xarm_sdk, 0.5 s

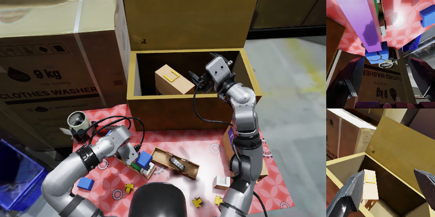R 459 -118 457, 85 53 -8, 51 -75 42, 80. L 305 190 207, 26 34 -90, -72 69 5, 70. Camera 3 0 899, 55 1 -83, 0 -100 0
right.set_servo_cartesian([459.1, -117.8, 456.8, 100.7, -64.6, 112.1])
right.set_gripper_position(847)
left.set_servo_cartesian([304.9, 190.1, 206.7, 176.5, 25.4, -135.4])
left.set_gripper_position(744)

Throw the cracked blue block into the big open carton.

right.set_servo_cartesian([459.1, -118.0, 456.7, 100.7, -64.5, 112.2])
right.set_gripper_position(850)
left.set_servo_cartesian([326.6, 195.7, 205.0, 178.9, 29.0, -125.3])
left.set_gripper_position(758)
